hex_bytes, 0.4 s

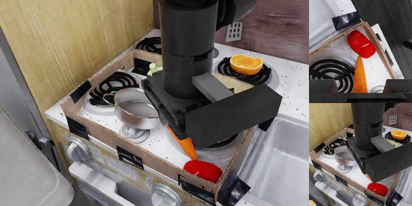R 7 292 307, 0 100 0, -90 0 -43, 23. Camera 340, -4 65 76, 100 7 0

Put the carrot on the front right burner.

7EE8287A77BD820804FFF
